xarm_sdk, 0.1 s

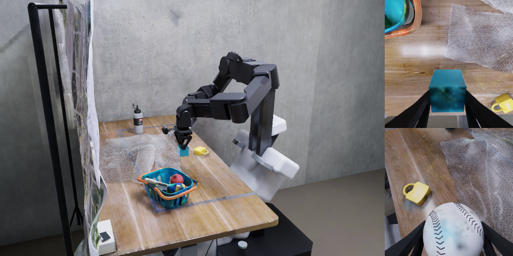R 317 -159 138, 39 69 -61, 87 -50 -1, 71. L 462 213 165, 5 -1 -100, -1 -100 1, 45. Camera 947 1686 824, -32 -88 -34, -94 34 0
right.set_servo_cartesian([316.5, -158.7, 137.5, -179.5, -52.3, 59.5])
right.set_gripper_position(603)
left.set_servo_cartesian([461.5, 213.1, 165.2, 179.6, -2.8, -0.8])
left.set_gripper_position(382)

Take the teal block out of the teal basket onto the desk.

right.set_servo_cartesian([316.5, -158.6, 137.5, -179.4, -52.4, 59.5])
right.set_gripper_position(255)
left.set_servo_cartesian([442.7, 203.2, 169.1, 179.6, -3.9, -4.7])
left.set_gripper_position(0)
